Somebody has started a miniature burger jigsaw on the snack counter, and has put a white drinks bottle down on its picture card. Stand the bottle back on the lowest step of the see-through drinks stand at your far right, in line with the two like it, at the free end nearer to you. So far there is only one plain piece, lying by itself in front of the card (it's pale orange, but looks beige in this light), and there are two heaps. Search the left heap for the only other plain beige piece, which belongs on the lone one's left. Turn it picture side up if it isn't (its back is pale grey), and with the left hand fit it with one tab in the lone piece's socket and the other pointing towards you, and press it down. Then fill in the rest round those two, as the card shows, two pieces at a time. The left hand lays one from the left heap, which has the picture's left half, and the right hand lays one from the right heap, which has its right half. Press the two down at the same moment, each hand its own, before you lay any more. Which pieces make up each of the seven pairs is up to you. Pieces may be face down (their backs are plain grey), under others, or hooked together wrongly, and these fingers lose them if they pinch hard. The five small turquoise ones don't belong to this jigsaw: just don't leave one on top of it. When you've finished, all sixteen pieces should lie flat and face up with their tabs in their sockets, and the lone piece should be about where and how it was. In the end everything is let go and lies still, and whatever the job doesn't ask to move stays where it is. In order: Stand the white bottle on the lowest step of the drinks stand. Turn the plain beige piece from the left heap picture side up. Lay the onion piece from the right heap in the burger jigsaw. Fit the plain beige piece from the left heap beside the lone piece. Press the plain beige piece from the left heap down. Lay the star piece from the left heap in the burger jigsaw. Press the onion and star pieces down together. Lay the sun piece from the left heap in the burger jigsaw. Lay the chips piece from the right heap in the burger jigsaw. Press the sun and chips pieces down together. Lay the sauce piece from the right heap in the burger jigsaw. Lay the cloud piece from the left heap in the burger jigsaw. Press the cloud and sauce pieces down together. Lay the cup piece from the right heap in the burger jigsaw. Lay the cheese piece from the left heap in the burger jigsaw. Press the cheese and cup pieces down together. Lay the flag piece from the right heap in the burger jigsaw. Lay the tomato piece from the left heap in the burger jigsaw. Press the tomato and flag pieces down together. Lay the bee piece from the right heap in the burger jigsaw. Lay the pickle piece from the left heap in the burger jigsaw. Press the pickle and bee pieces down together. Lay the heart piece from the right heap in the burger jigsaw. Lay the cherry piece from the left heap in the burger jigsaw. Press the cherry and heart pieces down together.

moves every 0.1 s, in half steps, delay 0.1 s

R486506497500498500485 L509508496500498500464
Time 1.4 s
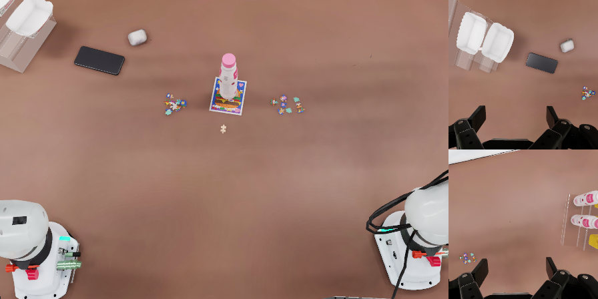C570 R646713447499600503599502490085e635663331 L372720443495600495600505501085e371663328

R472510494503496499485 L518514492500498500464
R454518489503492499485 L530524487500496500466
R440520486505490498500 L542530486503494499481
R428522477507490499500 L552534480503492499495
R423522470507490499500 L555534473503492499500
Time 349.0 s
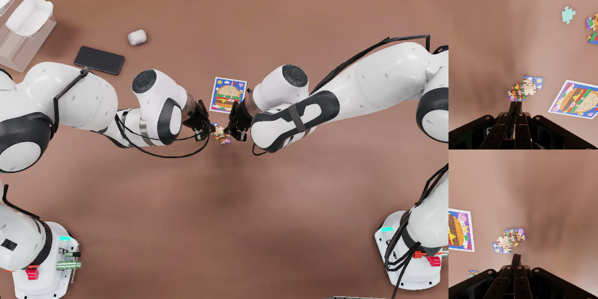C570 R500809377458591497507500400000e604674341 L490810380542591503493500600000e402671329

R501506498 L505506503
R501504498 L505506503
L505506503
L505506503
L505506503
L504504505
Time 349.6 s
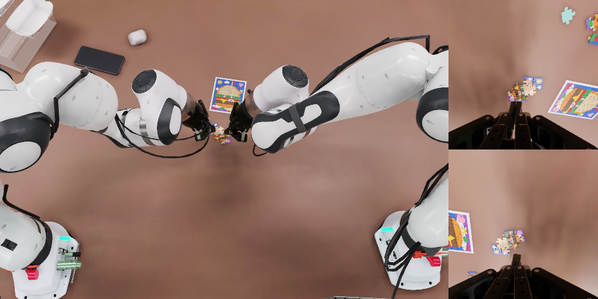C570 R501809377458591497507499400000e604674341 L490811380542591503493500600000e402671329

L506502506
L506500506
L506500506
L503500504
hold
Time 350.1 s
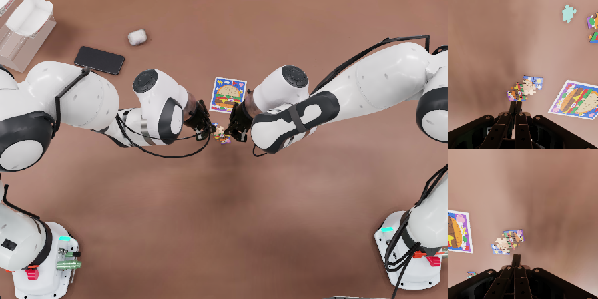C570 R501809377458591497507499400000e604674341 L491811380542591503493500600000e402671329

hold
hold
hold
hold
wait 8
L496510516498502499500
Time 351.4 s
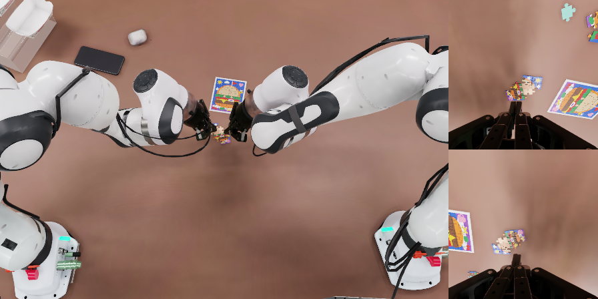C570 R501809377458591497507500400000e604674341 L491811381542591503493500600000e402672330

L493518530
L495518531
L500528525
L506532514
L510534507
L511532506
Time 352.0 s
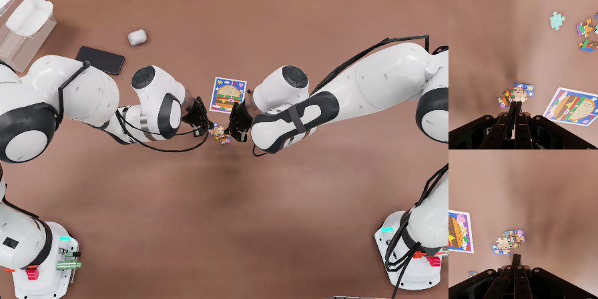C570 R501809377458591497507500400000e604674341 L489815385542591503493500600000e402674334

L511522506
L511518506
L509516505
L506516506
L506518506
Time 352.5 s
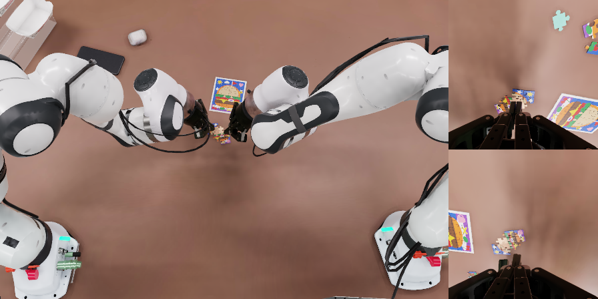C570 R501809377458591497507500400000e604674342 L489819385542591502494500600000e403677337

L506518506
L507514504
L507508504
L507504504
L507502504
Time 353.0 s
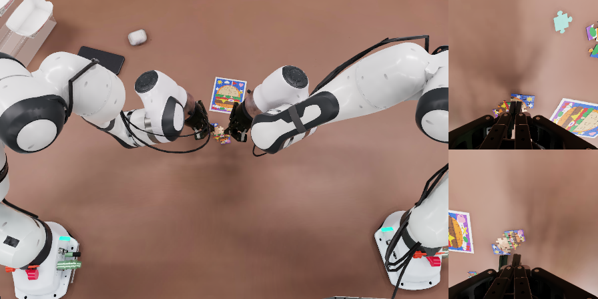C570 R501809377458591497507500400000e604674342 L489822385542591502494500600000e404678339

L505500503
L505500503
L505500503
L504502500
hold
hold
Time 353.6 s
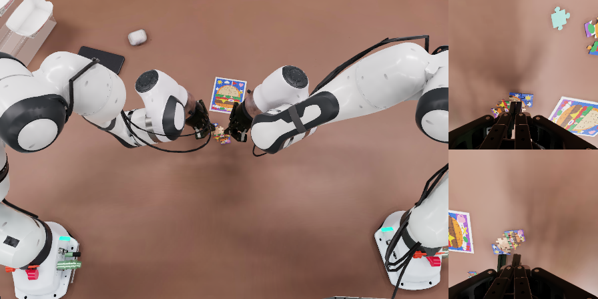C570 R501809377458591497506500400000e604674342 L490822386542591502494500600000e404679339

hold
hold
L498502499
L499506497
L497510496
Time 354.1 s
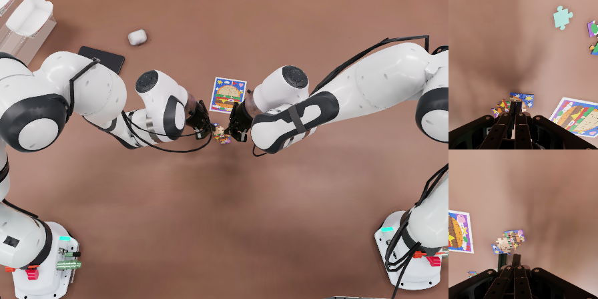C570 R501809377458591497506500400000e604674342 L490822385543590502494501600000e404679340

L497514496
L496516498
L496516498
L496512498497500501500
L496510498
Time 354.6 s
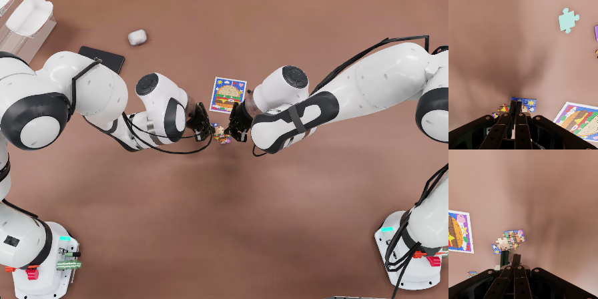C570 R501809377458591497506500400000e604674342 L490825385543590502494501600000e404680341

L495506497
L494508494
L496508495
L497508496
L499508497
L501508498
L503508499
L504508500
L504508502
L504508502
L504508502
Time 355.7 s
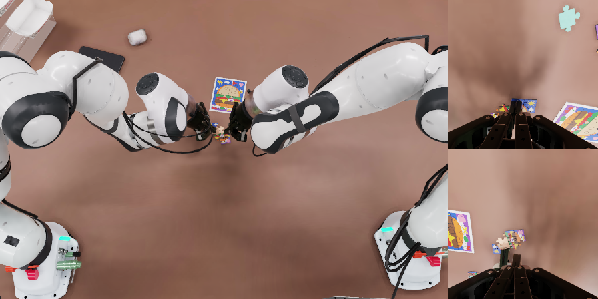C570 R501809377458591497506500400000e604674342 L491825385543590502493501600000e404681342

L503508504
L503508504
L500508504
L500508504
L500508504
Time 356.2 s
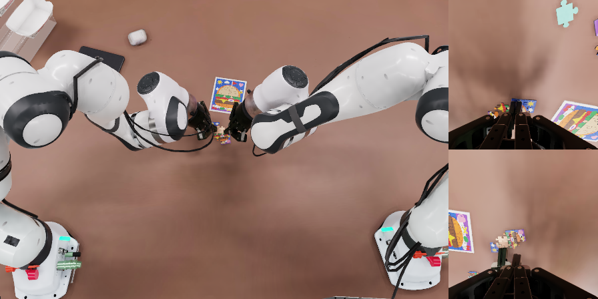C570 R501809377458591497506500400000e604674342 L491825386544590502493501600000e405682342

L499508502
L498508499
L499508497
L497508496
L497508496
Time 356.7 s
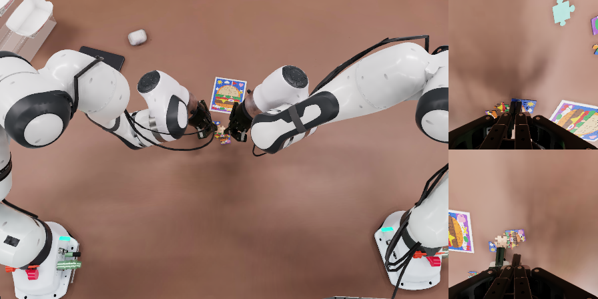C570 R501809377458591497506500400000e604674342 L492825387544590502493501600000e405682342

L496508495
L494508494
L492508494
L492508494
L492508494
L492508494
L492508494
L492508494
R500504500509498500500 L492508494
R500508500517496502500 L492508494
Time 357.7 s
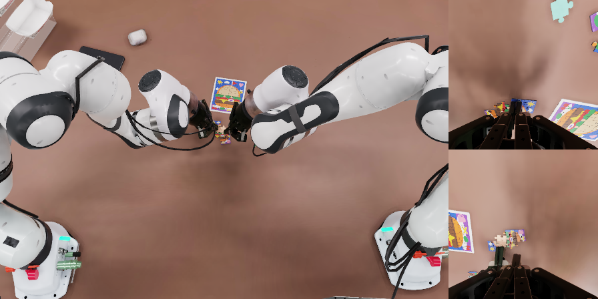C570 R501809377458591497506500400000e604674342 L492825387544590502493501600000e405682342

R500524500520494501500 L492508494
R506540497518494500500 L492508494
R511540497514494499500 L492508494
R513540500510494498500 L492508494
R513536505508494498500 L492508494
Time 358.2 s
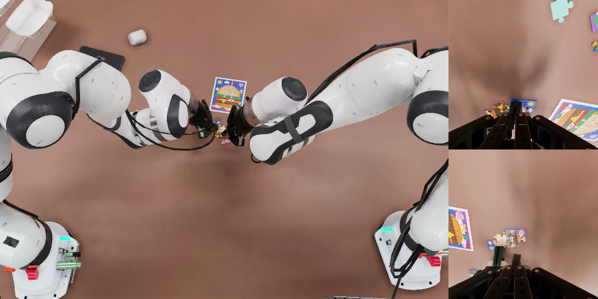C570 R499813376456590504506507400000e600676342 L492825387544590502493501600000e405682342

R512532507506494497500 L492508494
R512528507506494497500 L492508494
R508520506505494498500 L492508494
R504516505507492499500 L492508494
R503518506506492501500 L492508494
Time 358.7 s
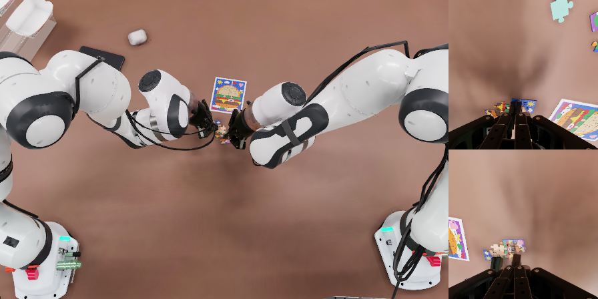C570 R500817376457590504506507400000e598679344 L492825387544590502493501600000e405682342

R503522506507492499500 L492508494
R503520506505492498500 L492508494
R503516506505492498500 L492508494
R501508507504492500500 L492508494
R500504509506492501500 L492508494
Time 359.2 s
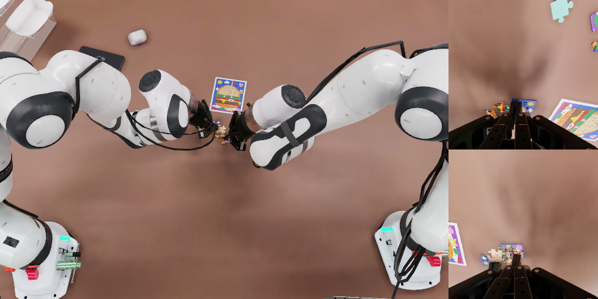C570 R500820376457590504506507400000e597680345 L492825387544590502493501600000e405682342

R500504509506492501500 L492508494
R502504508506492501500 L492508494
R503504506504494500500 L492508494
R503504506 L492508494
R504502505 L492508494
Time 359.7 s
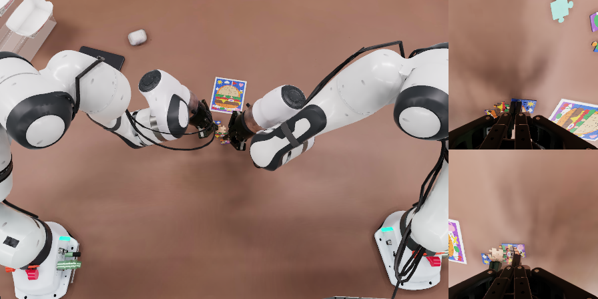C570 R500820377457590505509510401000e597681346 L492825387544590502493501600000e405682342

L492508494
L492508494
L492508494
L492508494
L492508494
R499502497 L492508494
R500506496 L492508494
R500508496 L492508494
R500512496 L492508494
R501514494 L492508494
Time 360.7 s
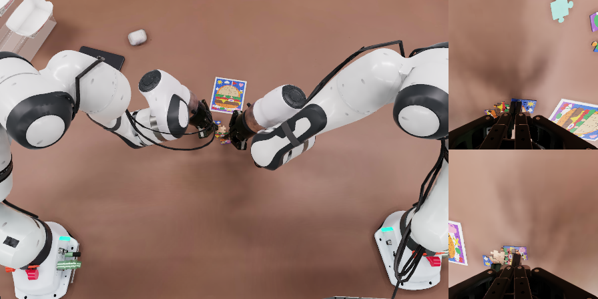C570 R501821377457590505509510401000e597681346 L492825387544590502493501600000e405682342

R501514494 L492508494
R501514494 L492508494
R501514494 L492508494
R501512494 L492508494
R503510495 L492508494
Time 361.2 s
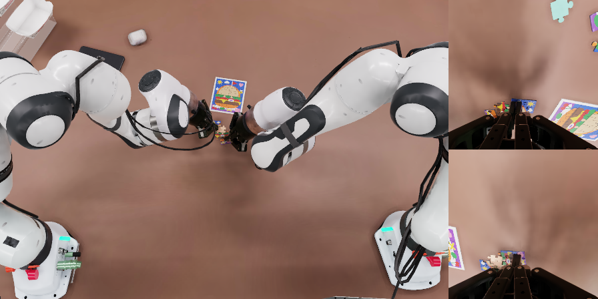C570 R501823377457590505509510401000e597683348 L492825387544590502493501600000e405682342

R504508493499500497500 L492508494
R505508491 L492508494
R505508491499504497500 L492508494
R505506491499508497500 L492508494
R505506491499514497500 L492508494
R503506490496518498500 L492508494
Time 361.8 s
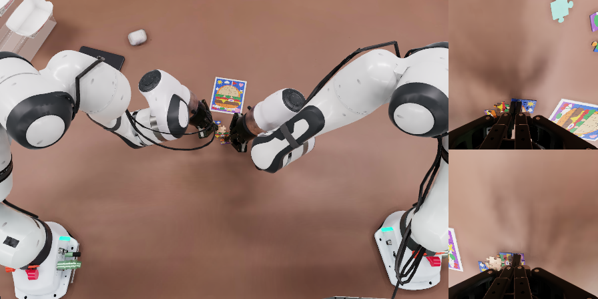C570 R501824377457590506509511401000e596683348 L492825387544590502493501600000e405682342

R505506491496520498500 L492508494
R507506490496522498500 L492508494
R507506490496522495500 L492508494
R508506489496524495500 L492508494
R509506487496524495500 L492508494
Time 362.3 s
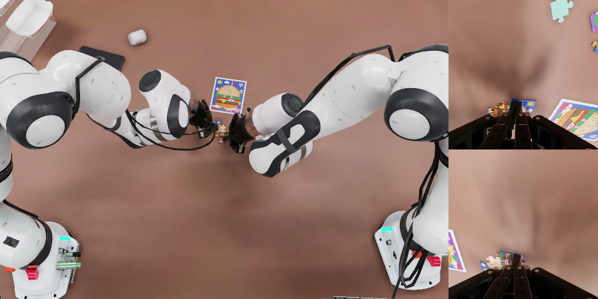C570 R500824377457590510501511401000e593683346 L492825387544590502493501600000e405682342

R509506487495524497500 L492508494
R511506488495518497500 L492508494
R511506488495514497500 L492508494
R513506489495510497500 L492508494
R513506489495510497500 L492508494
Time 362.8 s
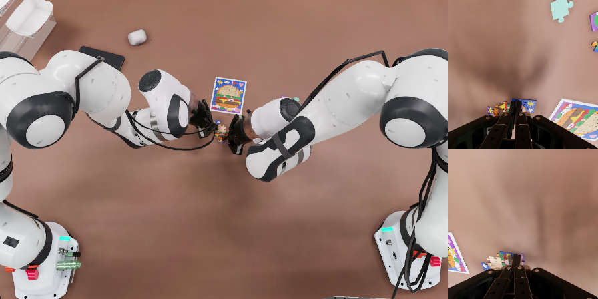C570 R500824377457589513494512401000e591683343 L492825387544590502493501600000e405682342

R513506489496510495500 L492508494
R513506489496508495500 L492508494
R513506489496504495500 L492508494
R513506489 L492508494
R512506490 L492508494
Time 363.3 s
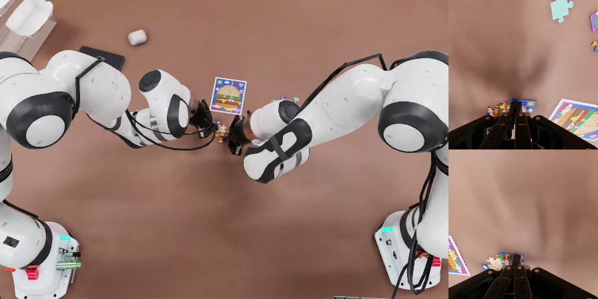C570 R500824377458590514490511401000e589683341 L492825387544590502493501600000e406682342

R512506490 L492508494
R512506490 L492508494
R512506490 L492508494
R512506490 L492508494
R512506490 L492508494
R512506490 L492508494
R512506490 L492508494
R512506490 L492508494
R506502497 L497504496
R500500500498500499500 L502500501
R500492500 L500494500
R500486500 L498488499
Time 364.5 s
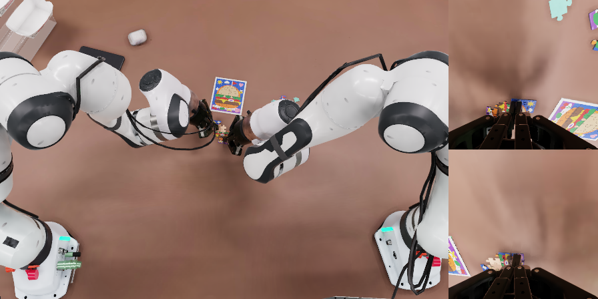C570 R500824376459590514489510401000e589682341 L493825388544590501494501600000e406682342

R500476500 L496476498
R499464502 L495466497
R499458502498494499500 L494456494
R499452502497490501500 L492448494501496503500
R501444503496486503500 L490436493
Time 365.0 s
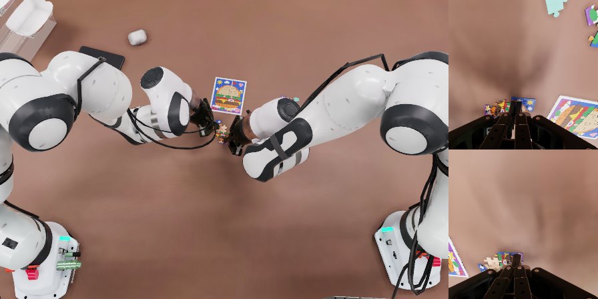C570 R500823375460591512490508401000e591681340 L493824388543590501495502600000e406681340

R503438506494482503500 L486430488504498502500
R508436506494476503500 L481432485
R511436508494474503500 L475436482
R510440510496474503500 L475450482
R507446508499476502500 L476464485
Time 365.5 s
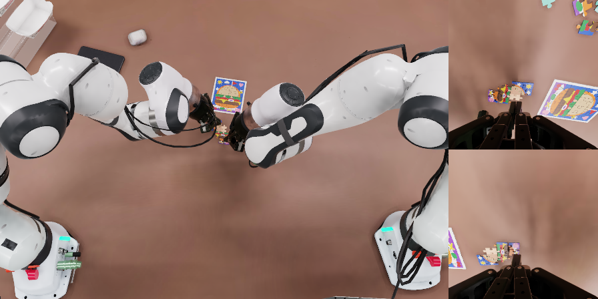C570 R501817374459591501497499400000e597677341 L494816388544590502494500600000e405677336

R502456508504480502500 L478474486
R498466508505486503500 L480480487
R497472510507488504500 L482482488
R496476512508490502500 L483480489
R499476515508490502500 L485480490
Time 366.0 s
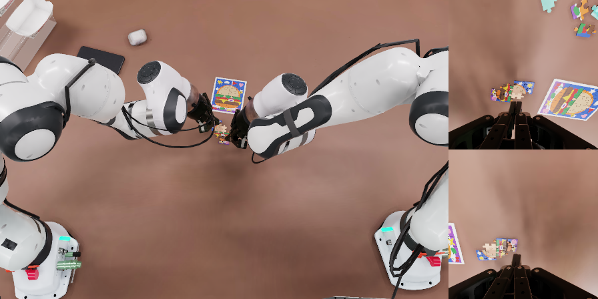C570 R502814373459591496502496400000e601675341 L493814388543590502494500600000e404675334

R499476515508490502500 L489482492
R499478515507492504500 L492488494
R501482512505494503500 L497496496
R502490505
L504506502
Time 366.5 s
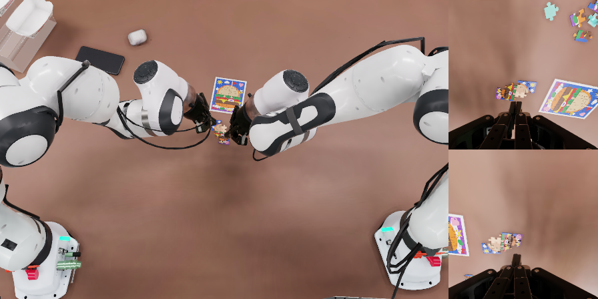C570 R501811375458591497507500400000e603675341 L491811386542591503494500600000e402673331

R501502494 L504506505
R501502494 L504506505
L505506503
L505506503
L505506503
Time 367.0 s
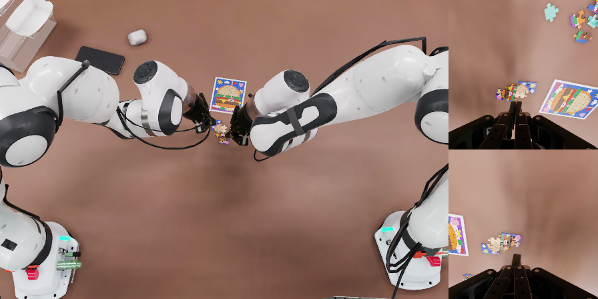C570 R502811375458591497508500400000e603674341 L491811386542591503494500600000e402673331

L505506503
L505506503
R507500508501494494500 L503506506501510503500
R513500514502486488500 L500504509501520507500
R523500521504474480526 L498502512501534512537
R522496527505464473526 L497498514501544514537
R525494534508456468524 L497496514502554517535
R528494540512452465511 L497496514504560518524
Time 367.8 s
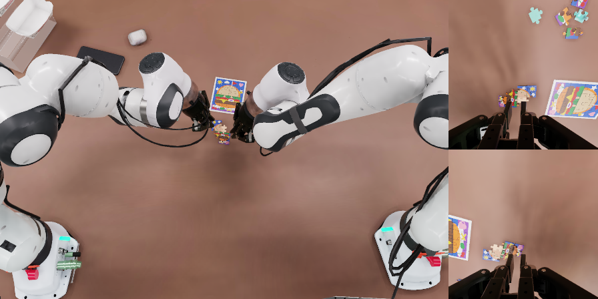C570 R507811377469595494523501403020e603673338 L489812387535593495512500599019e403673332

R537498549515450463500 L498498517507568520512
R543500555518446462500 L497502519510576519500
R555504563520442467500 L496504520513584518500
R561506569519436474500 L496504525515588519500
R570508576513432484500 L492502528517592518500
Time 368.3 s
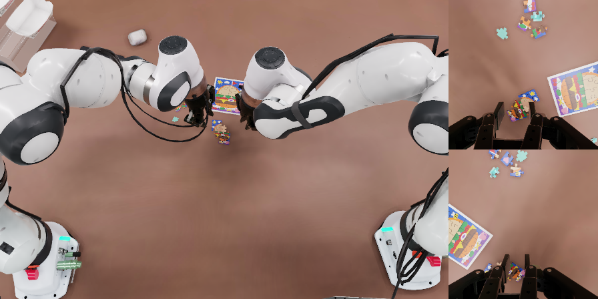C570 R517810386493600499556503417026e602672336 L485812389516598489554500584037e405675333

R579510581508430493500 L491502529520596518500
R584510584504428497500 L488500530520600513500
R591512585503426499500 L487500529519602510500
R587518574500426500500 L483500532513606505500
R579522565499426502500 L479500532506610501500
